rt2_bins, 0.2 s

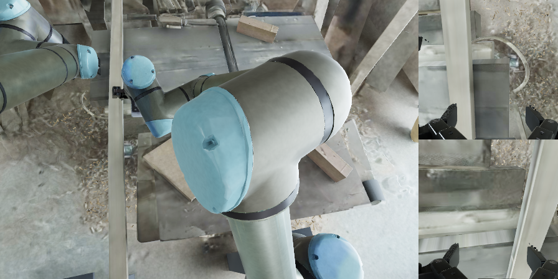R 601 79 57, 42 14 -89, 1 99 15, 87. L 692 231 87, 15 -24 -96, 7 97 -23, 88. Camera 66 1 799, 41 -17 -90, -19 -98 10

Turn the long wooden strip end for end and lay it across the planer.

0 119 131 128 126 127 128 0 136 125 127 129 131 128 0
